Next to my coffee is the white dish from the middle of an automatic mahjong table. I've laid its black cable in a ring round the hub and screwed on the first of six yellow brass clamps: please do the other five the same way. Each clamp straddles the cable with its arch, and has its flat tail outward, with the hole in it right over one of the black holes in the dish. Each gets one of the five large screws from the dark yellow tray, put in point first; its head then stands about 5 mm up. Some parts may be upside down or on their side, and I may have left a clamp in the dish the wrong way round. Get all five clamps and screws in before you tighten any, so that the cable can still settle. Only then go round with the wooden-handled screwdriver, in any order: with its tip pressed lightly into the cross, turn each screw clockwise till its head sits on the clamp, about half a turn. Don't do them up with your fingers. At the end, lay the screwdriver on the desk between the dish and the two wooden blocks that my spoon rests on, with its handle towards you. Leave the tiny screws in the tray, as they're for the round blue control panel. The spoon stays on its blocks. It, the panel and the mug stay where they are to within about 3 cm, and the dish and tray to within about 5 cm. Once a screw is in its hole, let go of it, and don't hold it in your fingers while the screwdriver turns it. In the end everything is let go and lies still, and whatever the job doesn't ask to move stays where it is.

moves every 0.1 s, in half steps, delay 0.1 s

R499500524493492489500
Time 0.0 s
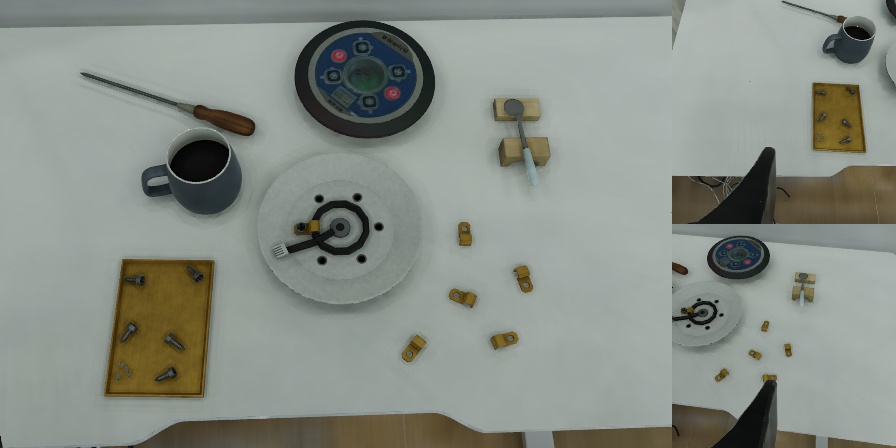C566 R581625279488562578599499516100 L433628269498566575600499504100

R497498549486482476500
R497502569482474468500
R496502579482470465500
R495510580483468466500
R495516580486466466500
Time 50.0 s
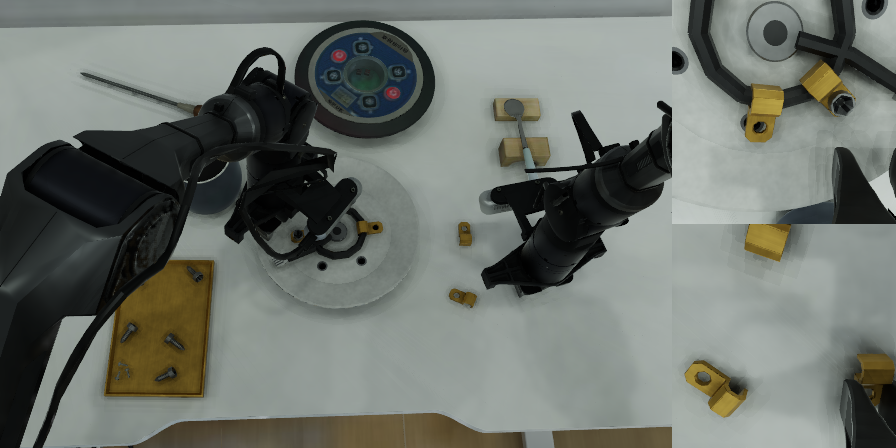C566 R565715327500600500596500529015 L485703339491599490448487416026

L462482493512450502500
R500470500 L468482498512456502500
R500440500 L476482501513462500500
R500414500 L479482504513466500500
R502436497 L490482513512478497500
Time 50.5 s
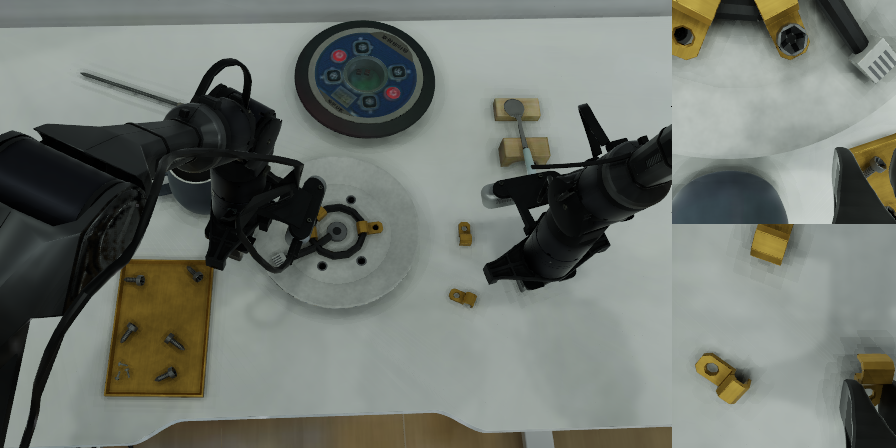C566 R565708327500600501596500529015 L475703333489599488476485404026

R474454497496494499490 L488484511512476497500
R447466499496488499490 L484484508513472500500
R433468503496486499490 L483484505513468500500
R422472515500486500490 L482486506513468500500
R417480518500488500490 L482486506513470500500
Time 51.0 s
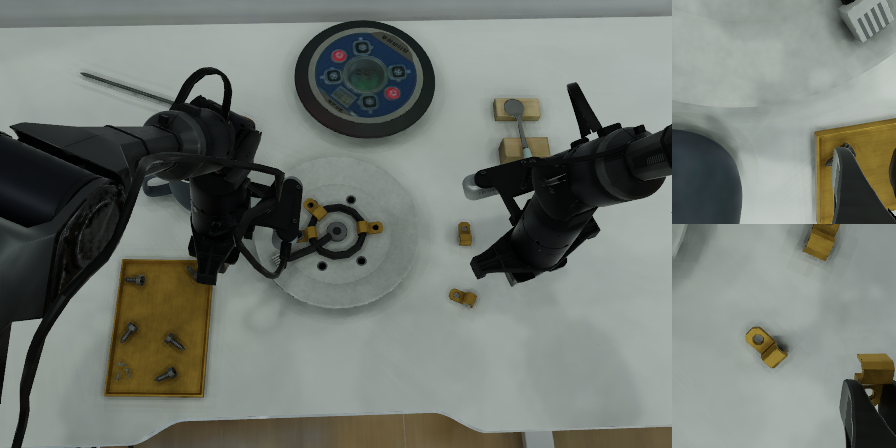C566 R557701327501600498593500537015 L470703329488598486495485401026

R412486517500488500490 L481486505513468500500
R437492511500492500490 L490484513512478497500
R440496508498494499490 L490486513514478498500
R430496508498492499490 L487486510514476498500
R419494512498492499490 L482486506513470500500
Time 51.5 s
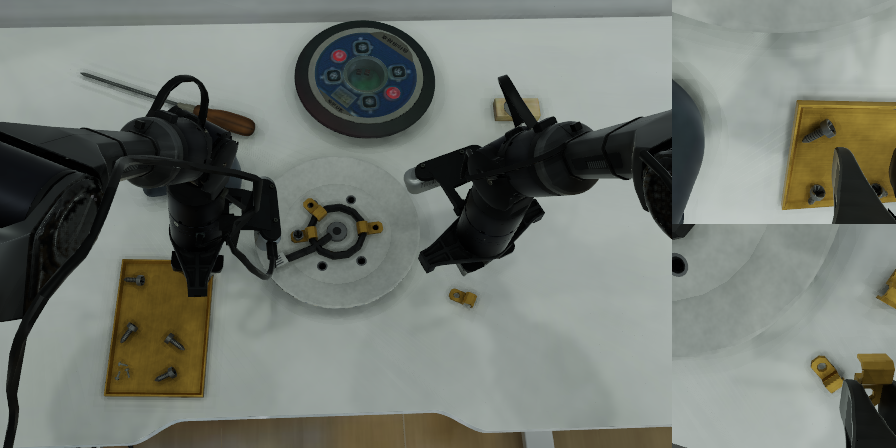C566 R542700329501600499589500545015 L465703326487598485513487402026

R438494507500494500490 L490486513514478498500
R438496507500494500490 L490488513514478498500
R430496508500494500490 L487488513514474498500
R416496513500494500490 L483488509513470500500
R437494509 L492488514513478500500
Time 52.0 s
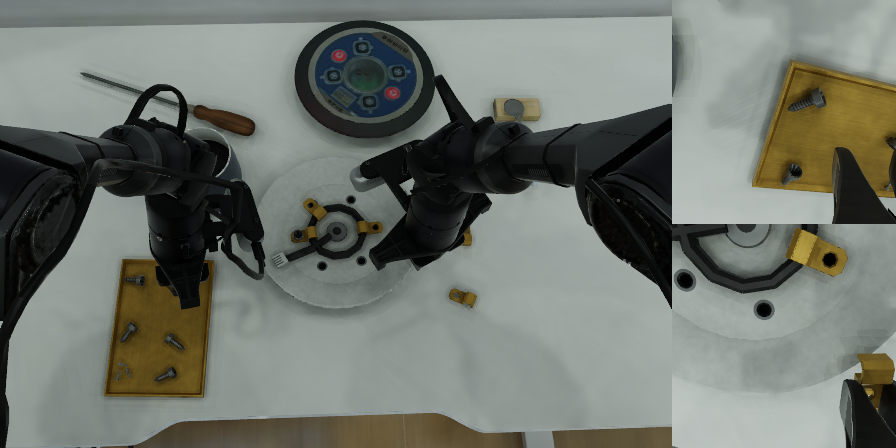C566 R527700331501600500586500551015 L460703322487598484531488406026

R437496506502496501490 L486488512513474500500
R431498507502496501490 L479488507514468501500
R437498509 L482488506514472498500
R455504505 L478490505514466501500
R476512504 L472490503514462501500
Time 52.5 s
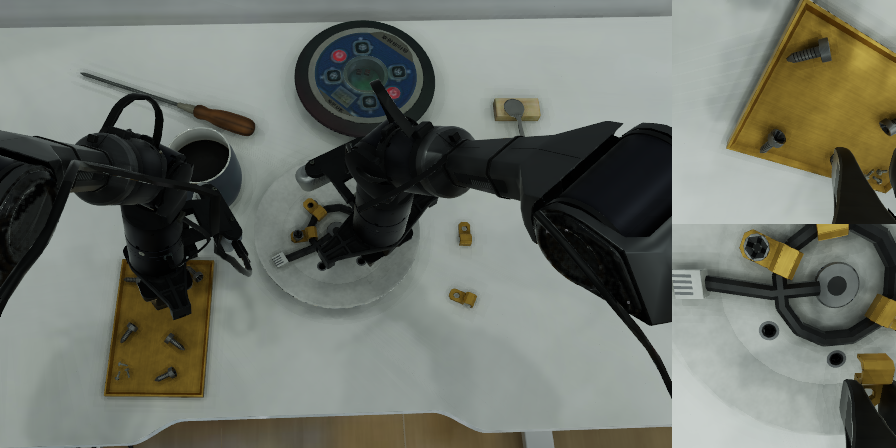C566 R516700332500600501584500555015 L455702319487598482548490413026

R489518504 L467490499516454502500
R493520505 L464490500516452502500
R495510506 L464496500516452502500
R494502508 L468500502516456502500
R493496509 L480500509516468502500
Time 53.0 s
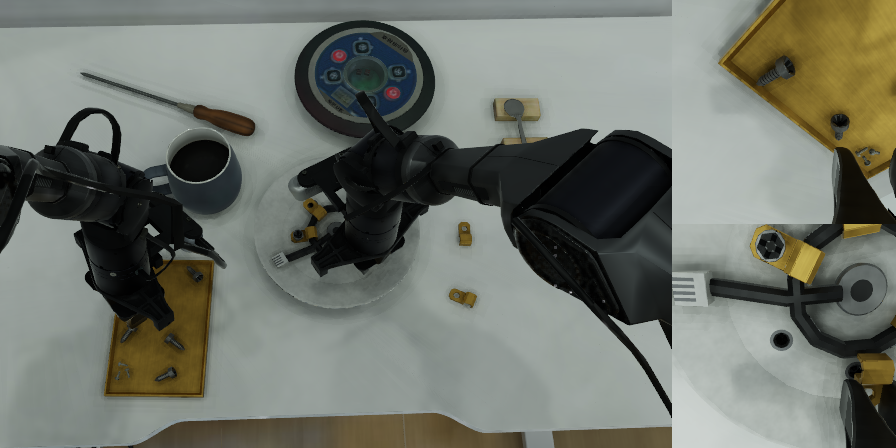C566 R515704331501600499584499555015 L445703312488597480575496434026

R493496509 L494508518514480501500
R493496509 L500512526514490498500
R494496508 L504516527512496497500
R496498505 L505518522510498497500
L505518519510498497500
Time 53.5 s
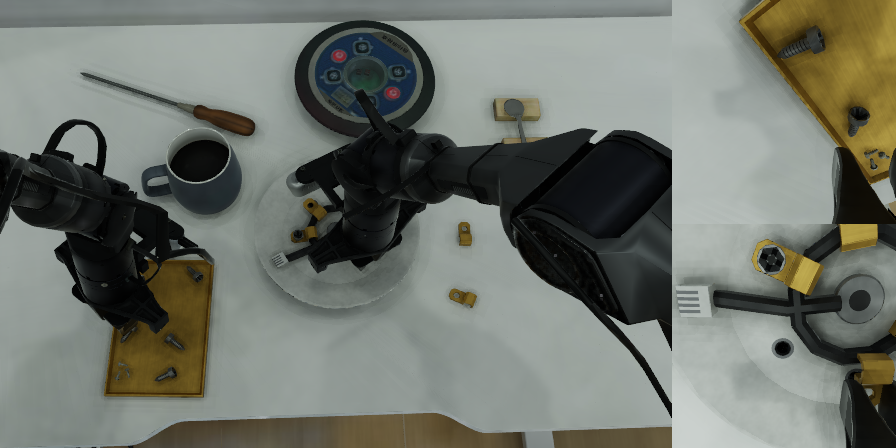C566 R514704332500600500584500554015 L443706312489598481581498441026

L504516521510498497500
L503516522511498499500
L504514521508498499500
L504508521510498497500
L505504522510500497500
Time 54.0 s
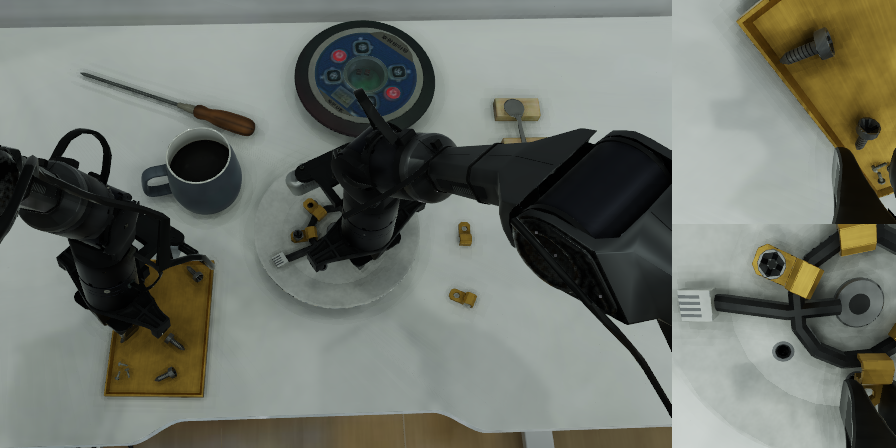C566 R514704332500600500584500554015 L442709311488598481582499443026

L506500525510500497500
L508500522510500497500
L508498522510500497500
L508498522510500497500
L505498519507500498500
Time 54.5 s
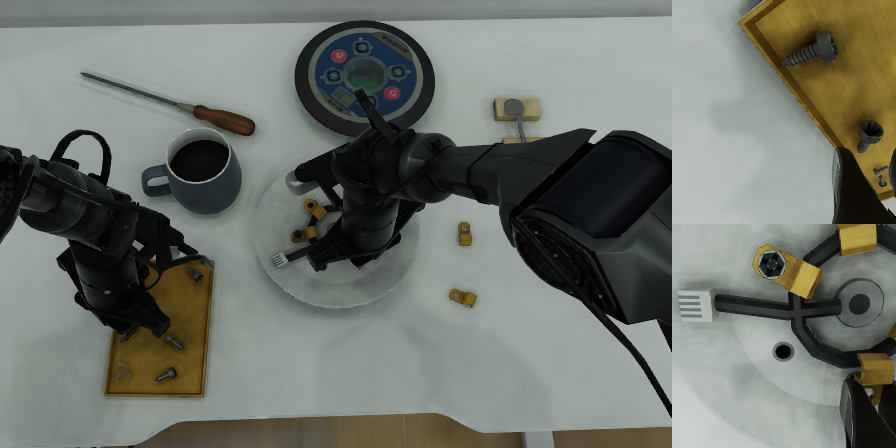C566 R514704332500600500584500554015 L442709312489598482582499443026

L503498515
L503498512
L502498507
L502498504
hold
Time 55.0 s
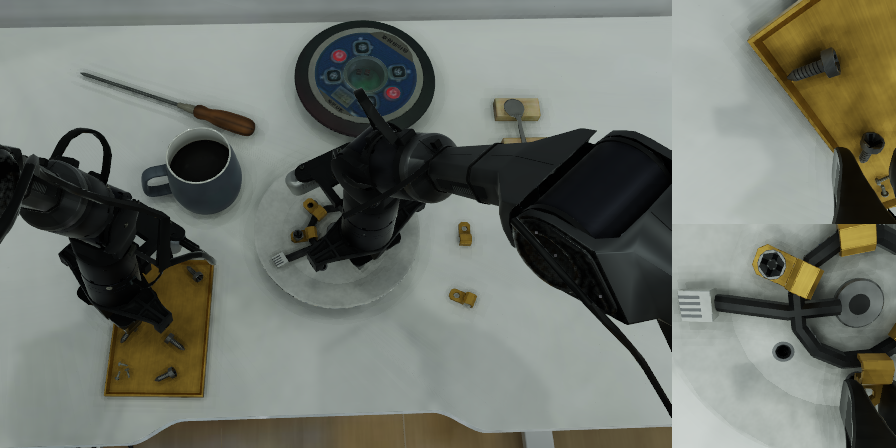C566 R514704332500600500584500554015 L443709314490598485582500443026

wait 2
R501500498500486500490
R500502497500476500490
R498506496500478500490
R500510497500486500490
R500512497500494500490
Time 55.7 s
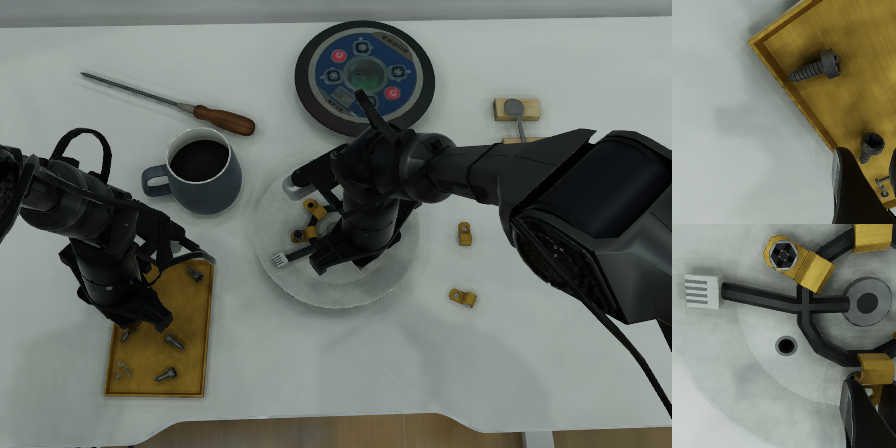C566 R514704332500600500580500560015 L443709314490598485582500443026

R500514497
R498514499
R498514499
R500512497
R501506498
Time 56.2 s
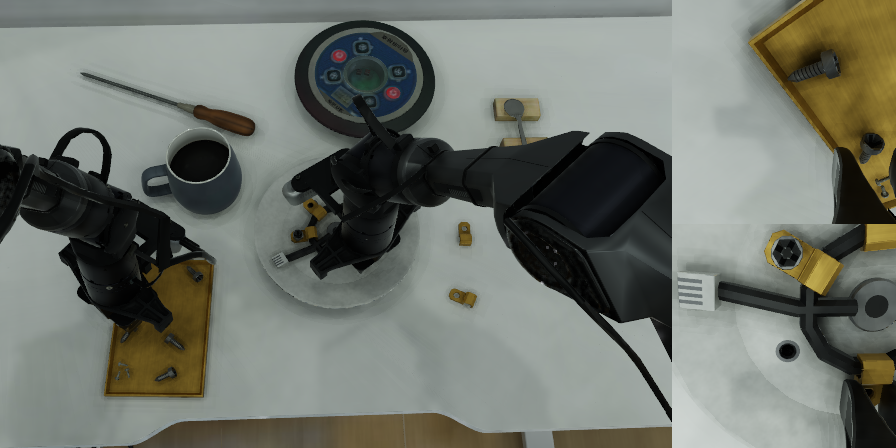C566 R514707332500600500579500561015 L443709314490598485582500443026

hold
hold
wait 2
R501502498500498500514
R501502498500498500512
R501502498500498500508
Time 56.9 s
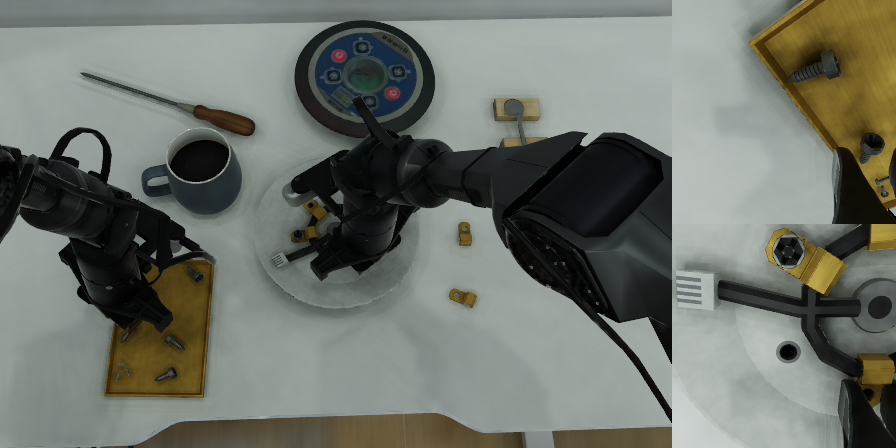C566 R514707332500600500578500562026 L443709314490598485582500443026

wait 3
R501496498
R501492498
R501484498
R502474497
R525462491498490499500
R548454487500482497500
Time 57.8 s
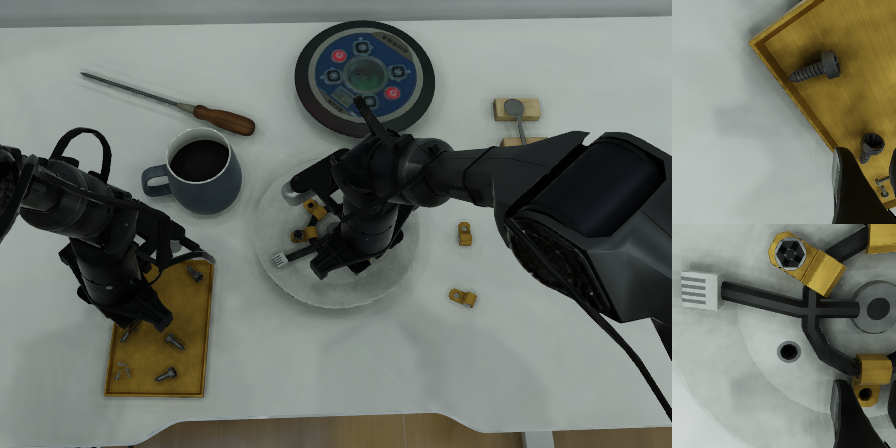C566 R514705332499600501577500564026 L443709314490598485582500443026

R569466481500470497500
R584480485501466498500
R566492491503472500500
R565494493503472500505
R570494492504468501505
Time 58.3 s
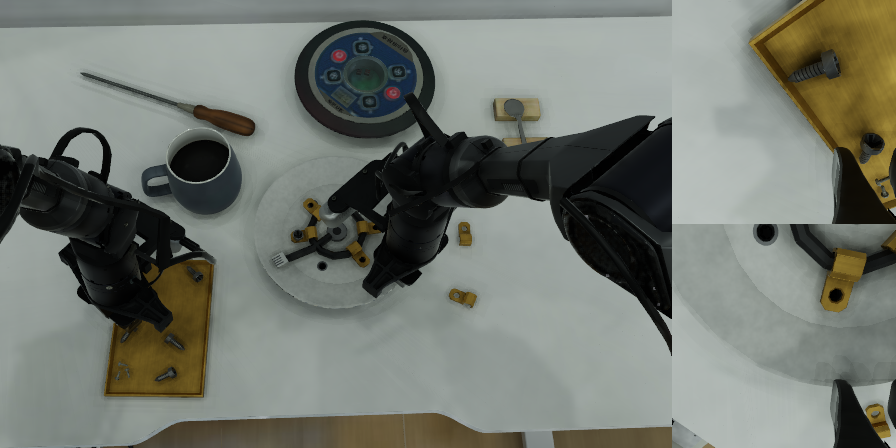C566 R528702326501600498563500577028 L443709314490598485582500443026

R565494493504470501500
R563500494504472501500
R555502495504476501500
R551504497504478501500
R542502498504482501500
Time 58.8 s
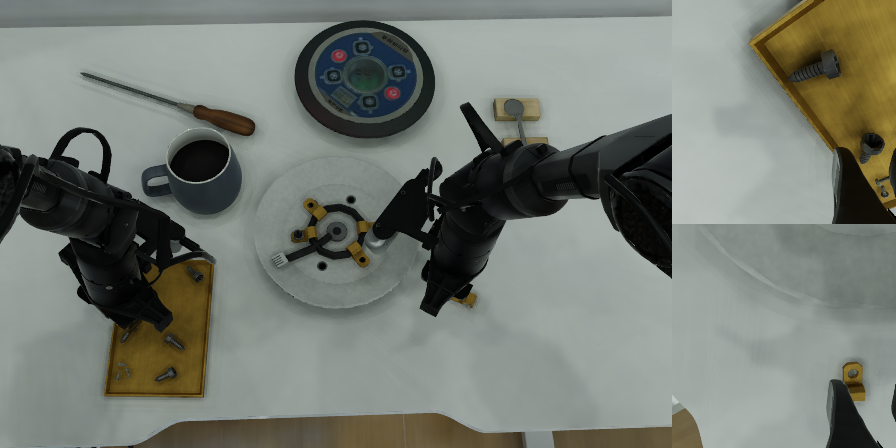C566 R541703323501600499548501588030 L443709314490598485582500443026

R526508503504488501500
R513512506502494501500
R505514507
R508518503
R505520504
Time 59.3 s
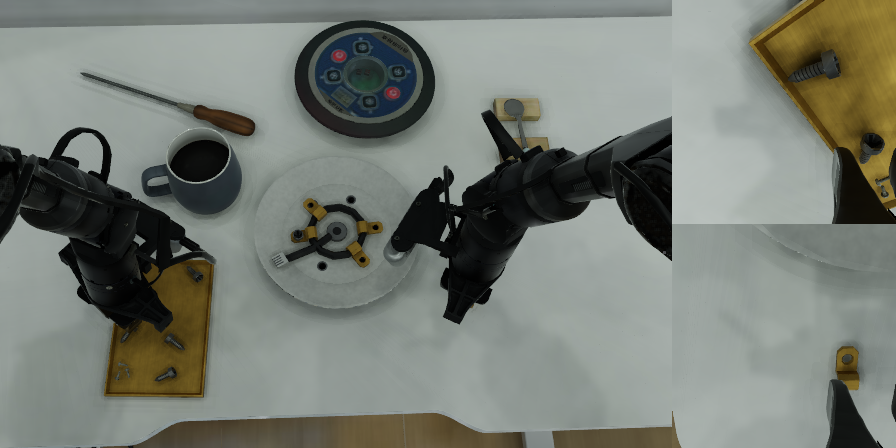C566 R544705323500600500542500591030 L443709314490598485582500443026

R503518505
R503518505
R502512507
R501506508
R501502508
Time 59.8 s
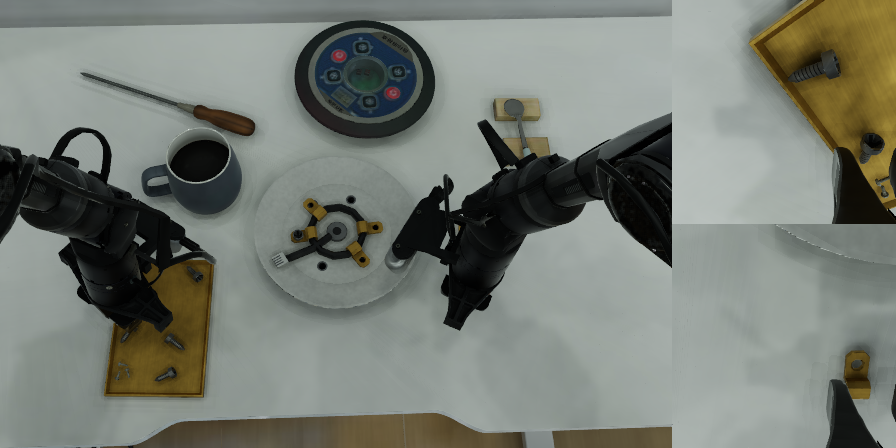C566 R544709323500600499543500590030 L443709314490598485582500443026

R501500508
R501498508
R501498508
R499500507
R498500506
R499500504
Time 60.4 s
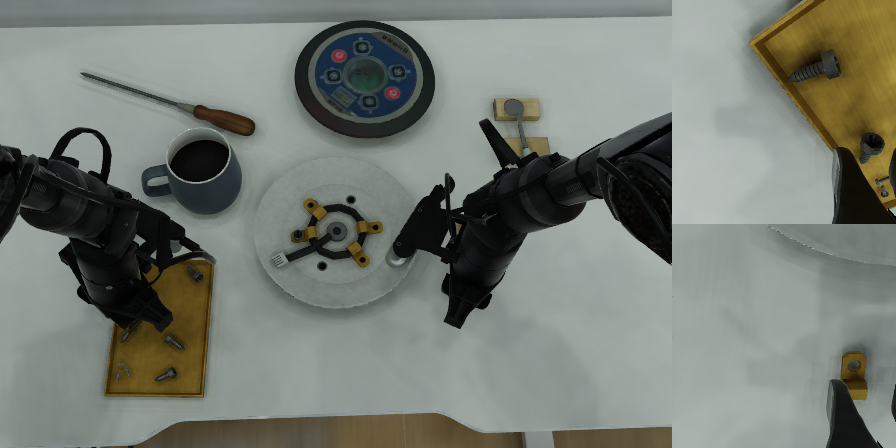C566 R544709323500600500543500590030 L443709314490598485582500443026

hold
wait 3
R497508500
R494518501
R494516501
R494516501
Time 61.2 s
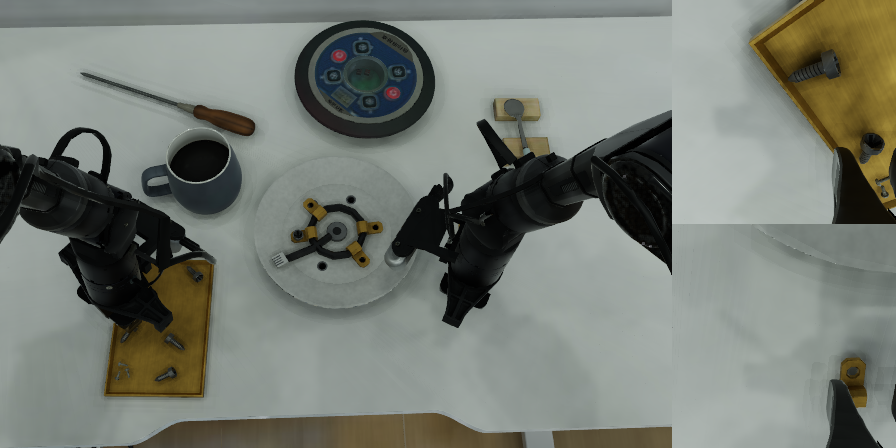C566 R544711324500600500543500590030 L443709314490598485582500443026

R493516499
R493516499503498500500
R493516499
R496514499
R494514498
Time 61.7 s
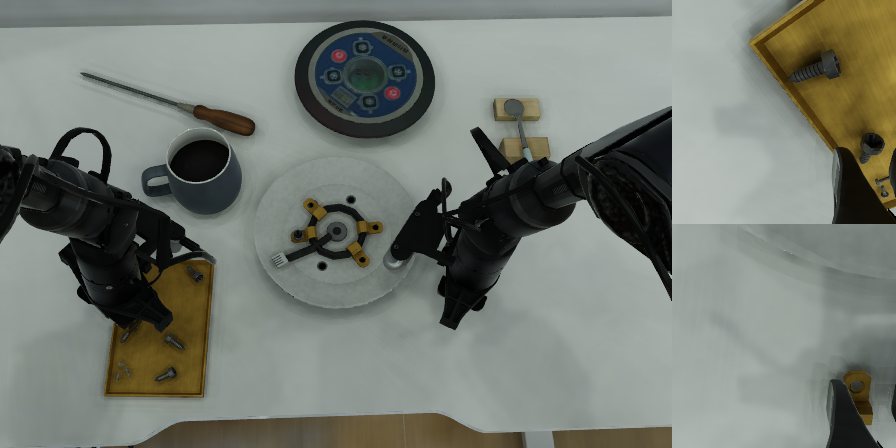C566 R544714324500600501544499590030 L443709314490598485582500443026

R494514498
R494510498
R494506498
R494506498
R494506498
R494506498
R494506498
R494506498
R494506498
R494500498
R494494498
R490496497
R487496494
R487502494
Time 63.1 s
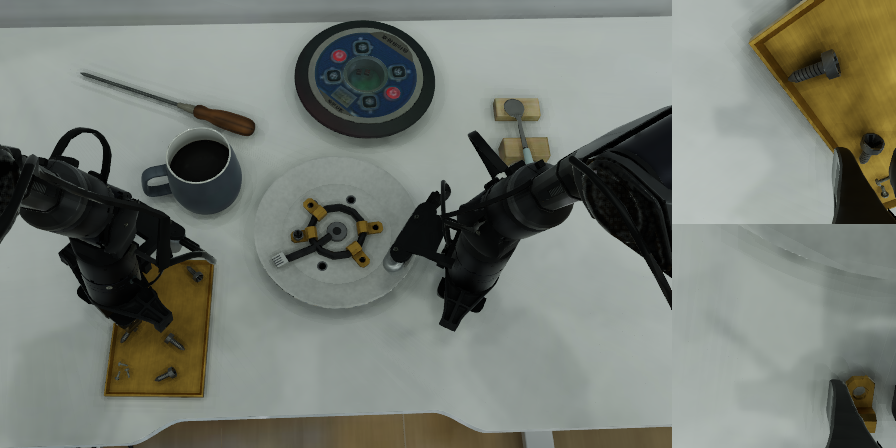C566 R544715324500600501544499590031 L443709314490598485582500443026

R488508496
R492508497
R494506495
R494506495
R494506495
R494506495
R494506495
R494506495
R494506495
R494506495
R494504495
R494502495
R494502495500498500477
R494502495500498500477
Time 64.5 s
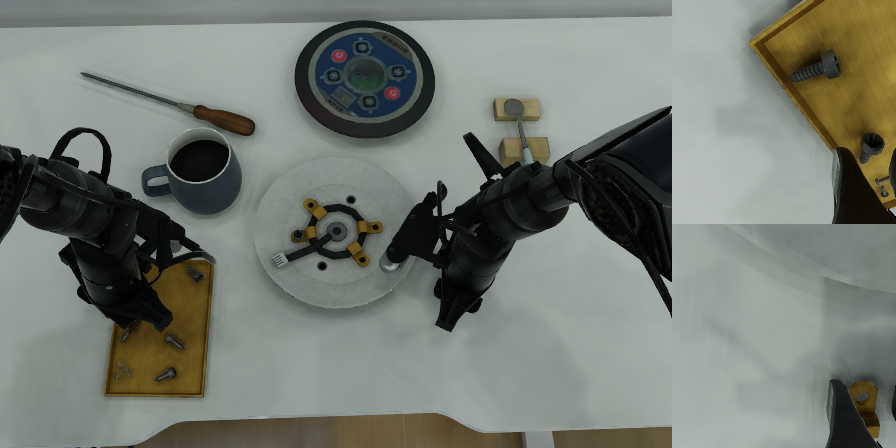C566 R543715324500600501543499590019 L443709314490598485582500443026

R495502496500498500489
R497502498500498500494
R497502498500498500494
R497502498500500500494
R500458497
R504412498
R496402499498488499490
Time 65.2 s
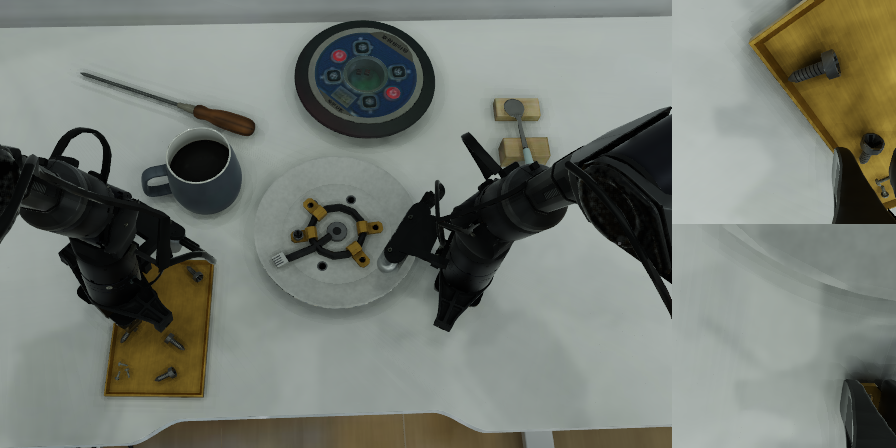C566 R542712325500600502543498590015 L443709314490598485582500443026

R491416495497478498490
R481452492495464496490
R468470498497456498490
R460478502498452499490
R459480503498452499490
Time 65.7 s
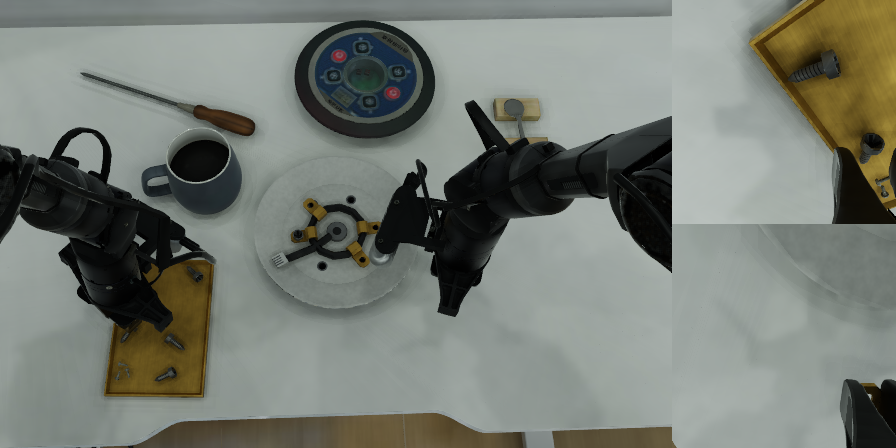C566 R538701326500600502524498597015 L443709314490598485582500443026

R460484502497452498490
R462488500497452498490
R463488499497452498490
R463488499497452498490
R461488497497450498490
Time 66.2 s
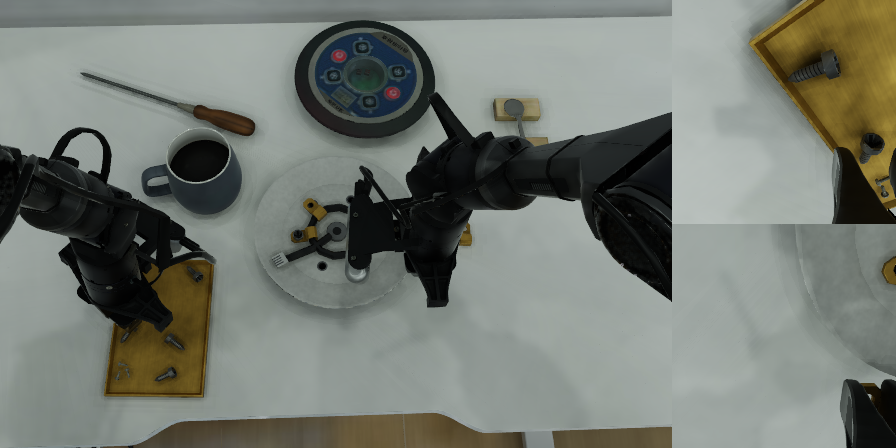C566 R528698328500600502487498599015 L443709314490598485582500443026

R460488499497450498490
R460488499497450498490
R460488499495452496490
R461488497497452498490
R461488497497452498490
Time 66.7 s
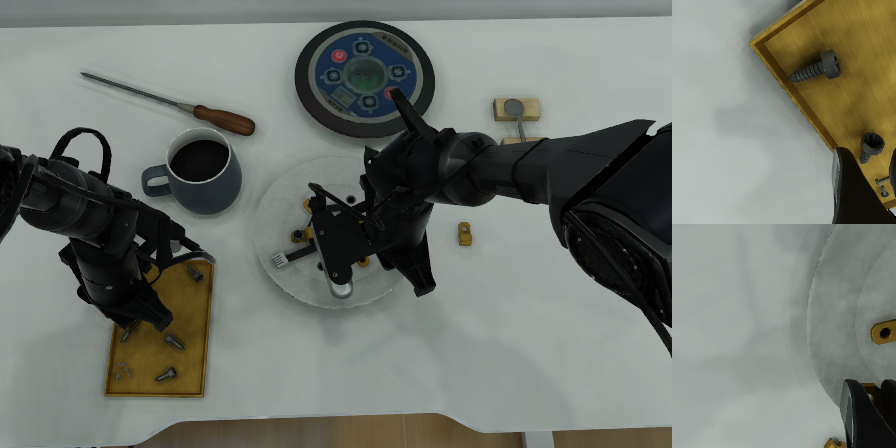C566 R520697329500600502457498590015 L443709314490598485582500443026

R461488497497450498490
R460488499497450498490
R460486499497450498490
R460486499497452498490
R460486499497452498490
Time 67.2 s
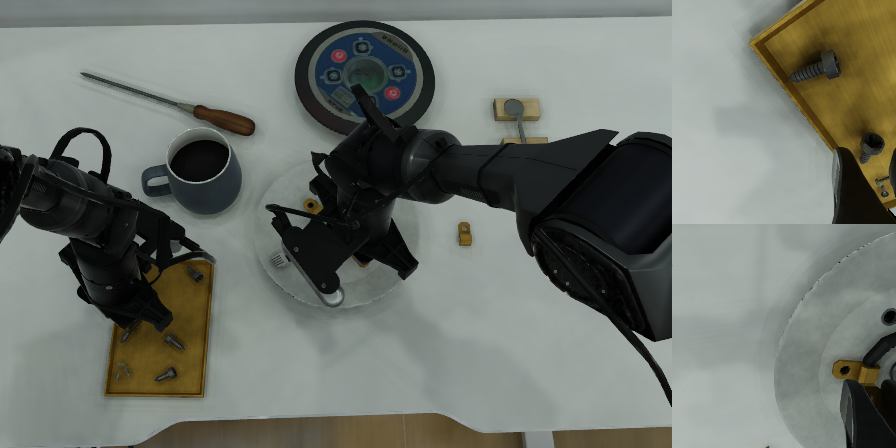C566 R509696331500600502426498567015 L443709314490598485582500443026

R461488497498454499490
R475490496498466499490
R479492494498470499490
R481492495497474498490
R480492497497474498490
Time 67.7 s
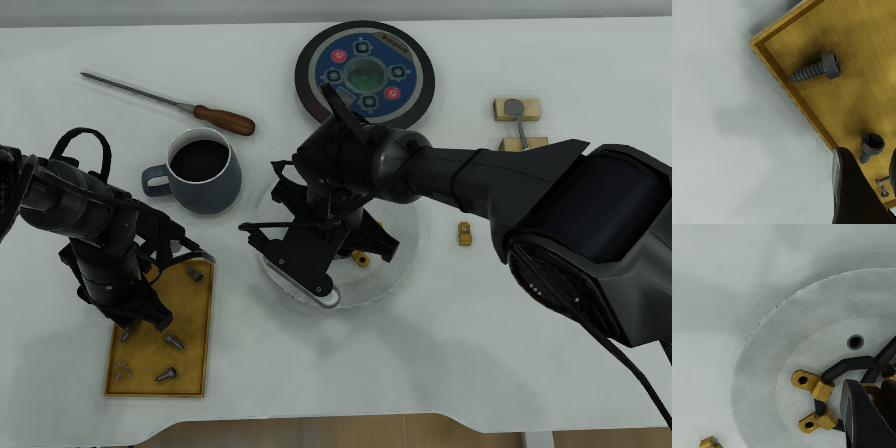C566 R503695332499600503412498547015 L443709314490598485582500443026

R485492496496480499490
R494498495496488499490
R498504493496494499490
R501508493
R501510493
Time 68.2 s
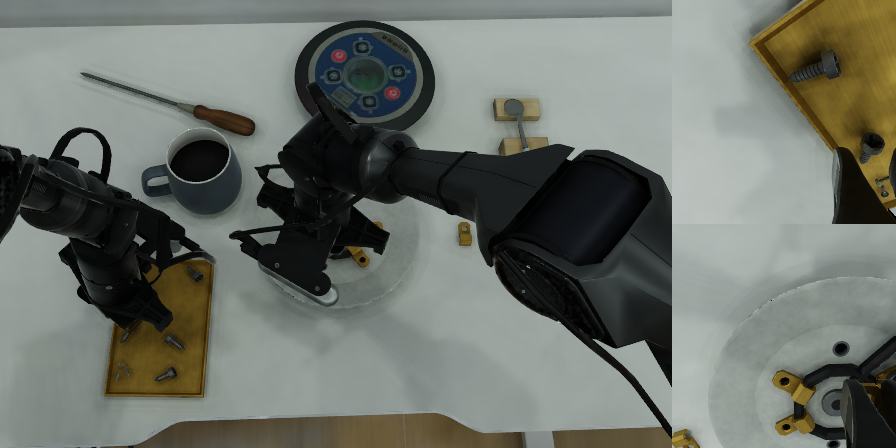C566 R501696332500600502408499539015 L443709314490598485582500443026

R499504494
R497498498
R497494498
R497492498
R497492498
R497492498
R497492498
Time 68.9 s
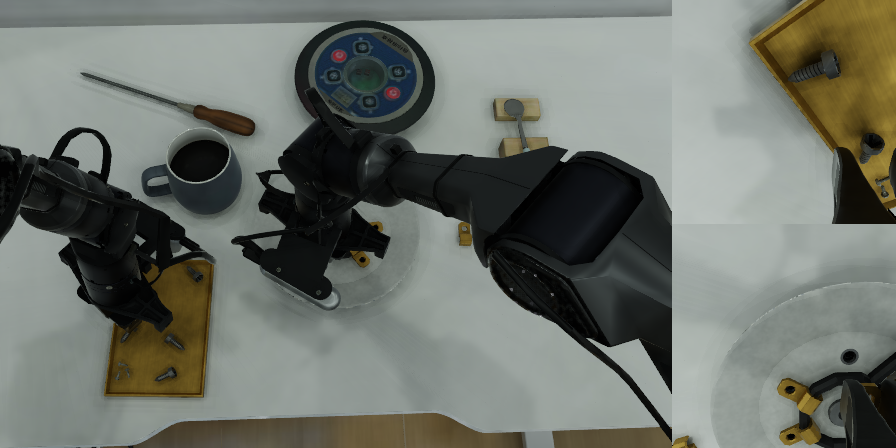C566 R501698331500600501408500539015 L443709314490598485582500443026

R497494500
R499494502
R500494500
R500494500
R500496500
hold
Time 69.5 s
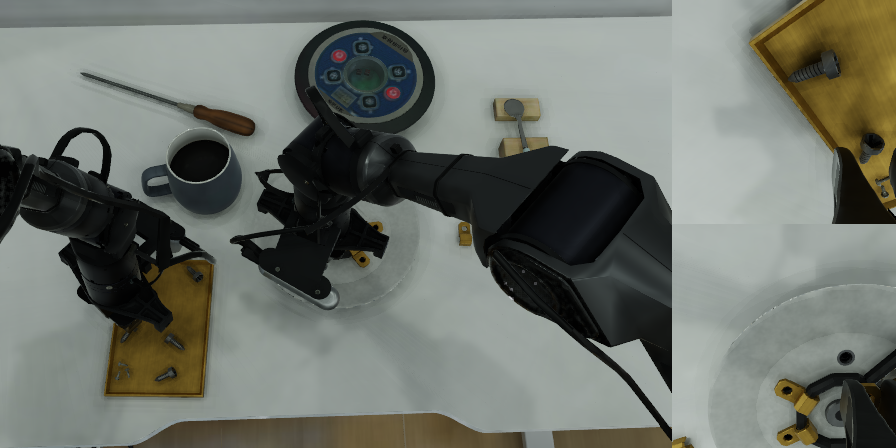C566 R501697331500600501408499538015 L443709314490598485582500443026

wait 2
R500514497
R500528497
R500528497
R498536496
R498538496
R499538494
R500534497
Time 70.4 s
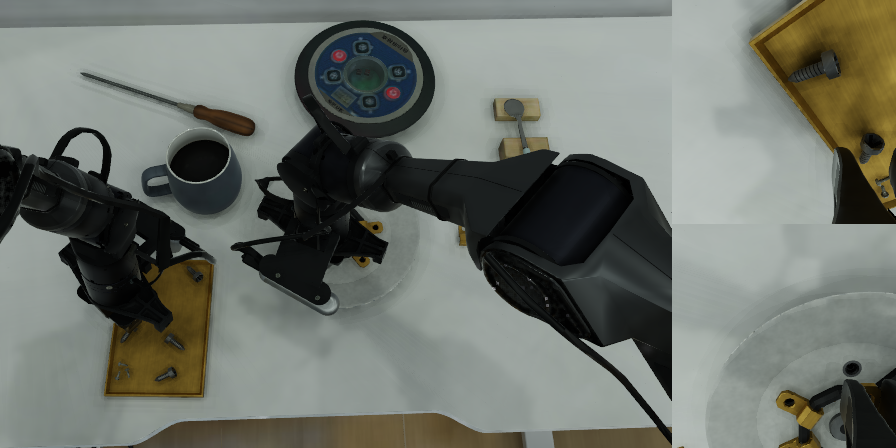C566 R501701330500600500407500538015 L443709314490598485582500443026

R498526499
R501522498
R500520500
R500522500
R500524500
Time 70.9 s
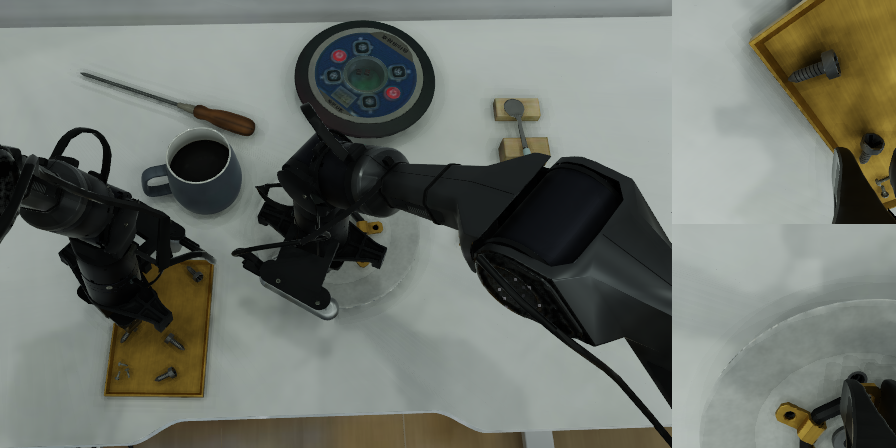C566 R501703330500600500407500538015 L443709314490598485582500443026

R500524500
R500524500
R500524500
R500520500
R500516500
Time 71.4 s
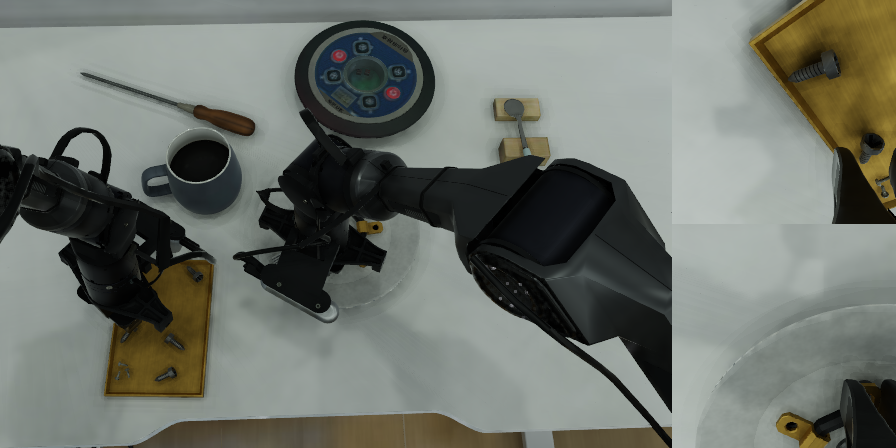C566 R501705330500600500407500538015 L443709314490598485582500443026

R500516500
R500514500
R500512500
R500506500
hold
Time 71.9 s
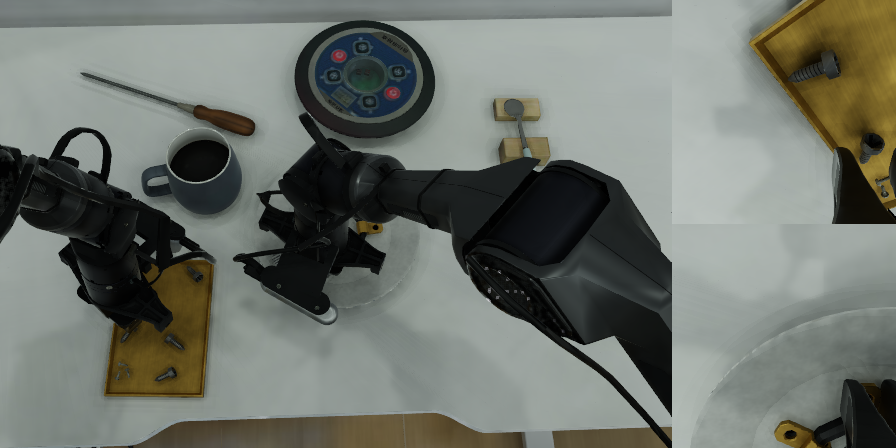C566 R500707330500600500408500538015 L443709314490598485582500443026

R503504500
R503504500
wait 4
R501500498
R501498498
R501498498500500500514
R501498498500500500512
R501498498500500500509
R504498498
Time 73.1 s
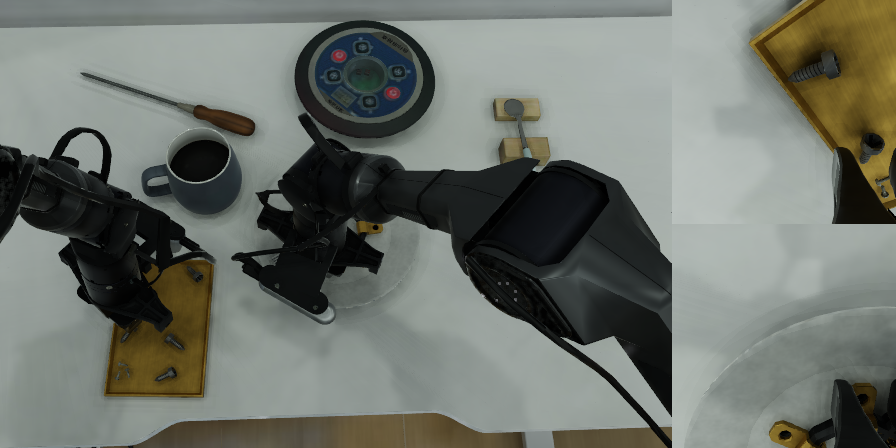C566 R500707330499600501408499538026 L443709314490598485582500443026

R505498497
R505498497
R504492498
R504488498
R503480500
R503472500
R508460503500510500500
R513452506500520500500
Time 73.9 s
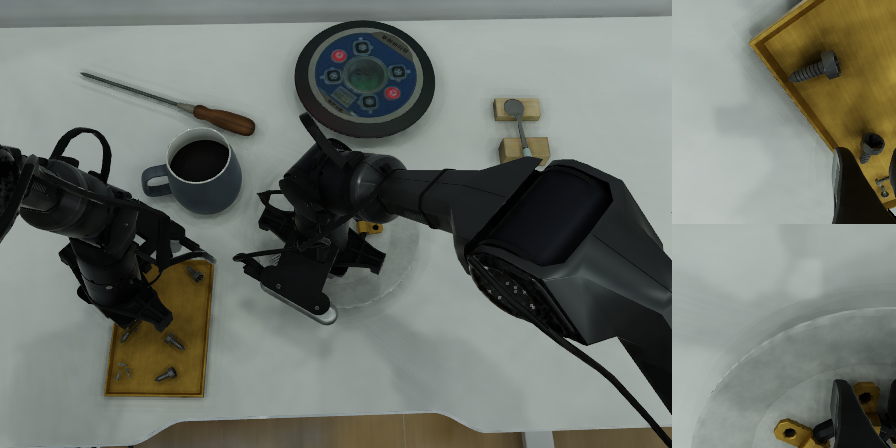C566 R501705330499600501408499539026 L443709314490598485582500443026

R521462509498534499500
R527474511497544500500
R532484515497550500500
R533488516497552500500
R531488519500552500500
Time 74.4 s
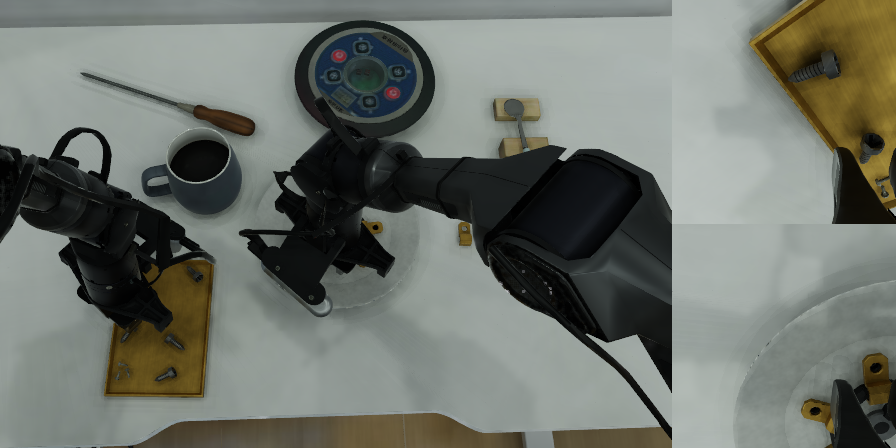C566 R505702330501600499422501562026 L443709314490598485582500443026

R528486520500552500500
R528486520500552503500
R528486520500552503500
R527486521500552503500
R527488521503552502500
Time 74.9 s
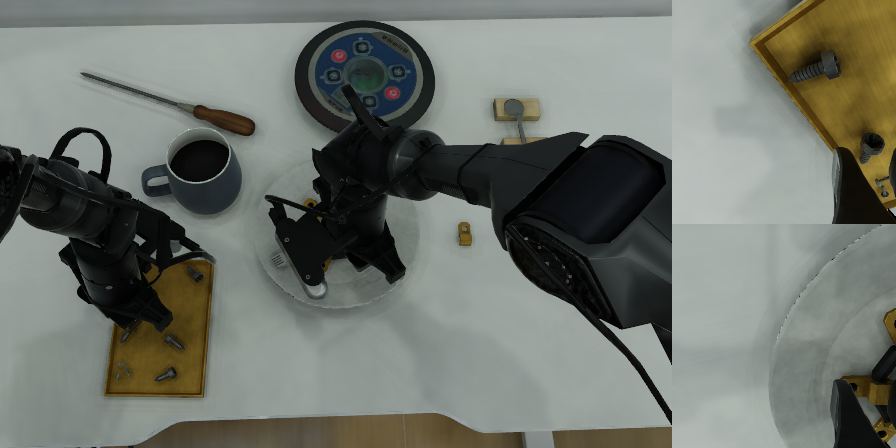C566 R512702332503600497445504583026 L443709314490598485582500443026

R524486521503552502500
R527488521503552502500
R525488523503552502500
R527486521503552502500
R527486521503550502500
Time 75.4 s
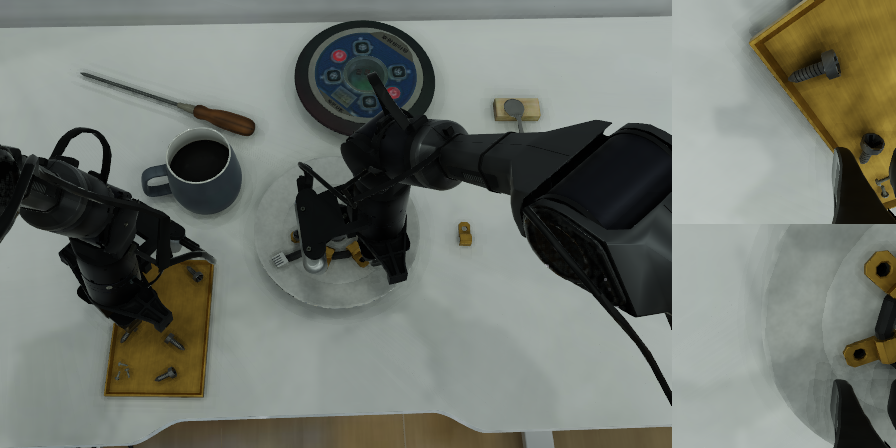C566 R518702334503600497480504598026 L443709314490598485582500443026

R527486521503550502500
R527488524503552502500
R527488524503552502500
R527488524503552502500
R527488521503552502500
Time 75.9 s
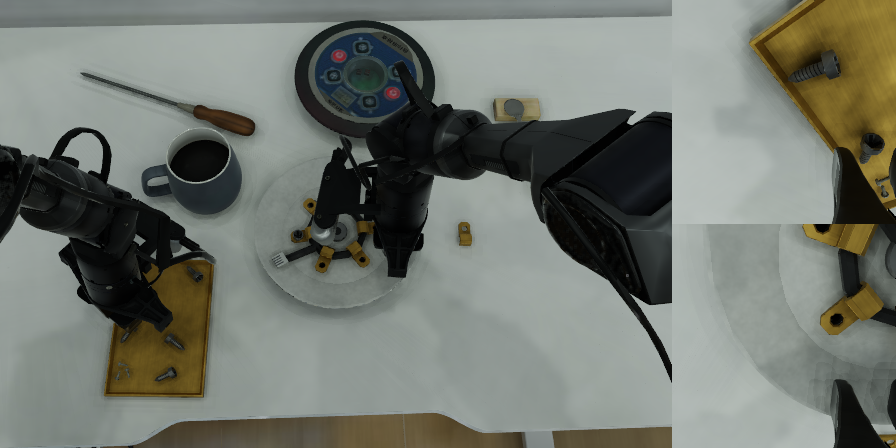C566 R524702336503600496515503599026 L443709314490598485582500443026

R527488521505552504500
R527488521505552504500
R525486523505552504500
R525486523503552502500
R525488523503552502500
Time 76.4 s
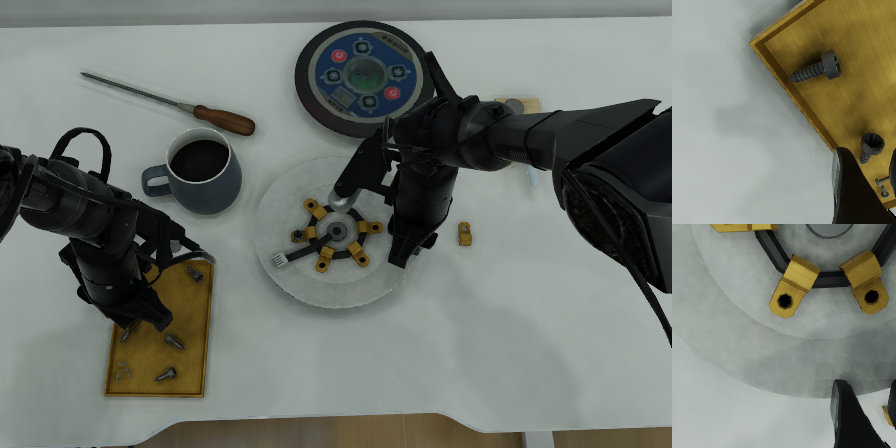C566 R530702338502600497544502590026 L443709314490598485582500443026

R525488523503552502500
R527488521505552504505
R527488521505552504505
R527488521505552504500
R525488523505552504500
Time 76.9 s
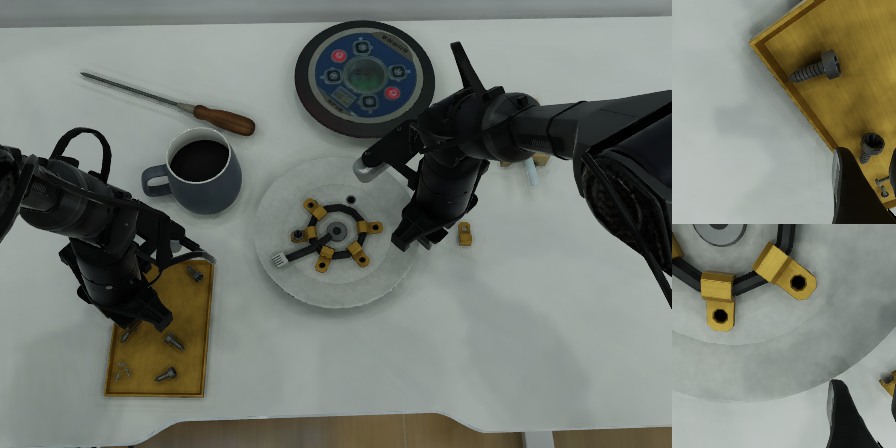C566 R536702340502600497575501567030 L443709314490598485582500443026

R525488523505552504500
R527488524505552504500
R528488522505552504500
R528488522506552502500
R527486521506552502500
